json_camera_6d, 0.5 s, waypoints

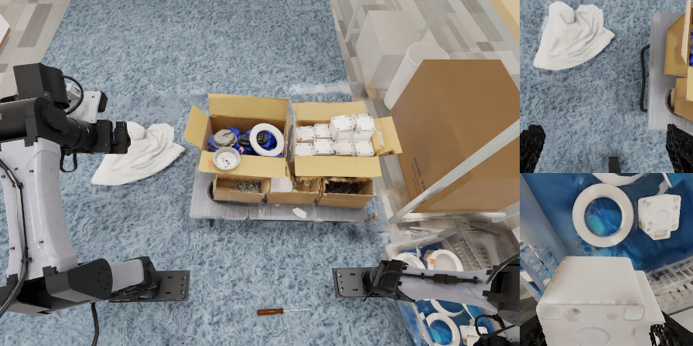R 601 468 736, -3 46 89, 97 21 -8, 64. L -349 -71 641, -3 0 100, 100 -3 3, 94. Camera 845, 2 -47 -88
{"right": {"position": [0.601, 0.468, 0.736], "rotation": [0.222, -0.860, 0.459, 0.975, 0.211, -0.077], "gripper": 0.064}, "left": {"position": [-0.349, -0.071, 0.641], "rotation": [-0.026, -1.000, 0.001, 0.999, -0.025, 0.032], "gripper": 0.094}}

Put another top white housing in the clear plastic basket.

{"right": {"position": [0.598, 0.514, 0.824], "rotation": [0.223, -0.860, 0.459, 0.975, 0.208, -0.084], "gripper": 0.053}, "left": {"position": [-0.349, -0.071, 0.641], "rotation": [-0.025, -1.000, 0.000, 0.999, -0.025, 0.032], "gripper": 0.094}}
